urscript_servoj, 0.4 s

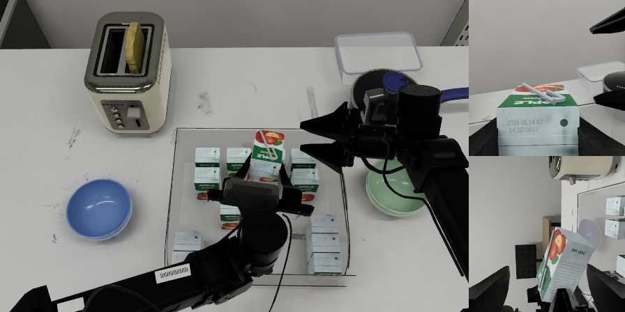R joints 7 99 85 -22 -73 56, 384 -111 252, 18 97 -14, 0 -15 -99, 70. L joints -63 96 69 21 -55 0, 343 -39 231, 98 -15 -10, -16 -99 -6, 50. Camera -24 6 898, 50 1 -87, 0 -100 -1
servoj([0.1177, 1.7268, 1.4801, -0.3797, -1.2732, 0.9803]) # right
rq_move(53) # right
servoj([-1.0932, 1.6705, 1.2080, 0.3663, -0.9572, 0.0018]) # left
rq_move(110) # left

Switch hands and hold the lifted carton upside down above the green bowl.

servoj([0.1368, 1.7656, 1.4323, -0.0677, -1.3913, 1.2290]) # right
rq_move(51) # right
servoj([-1.0996, 1.8069, 1.1389, 1.0661, -1.0340, 0.3749]) # left
rq_move(143) # left
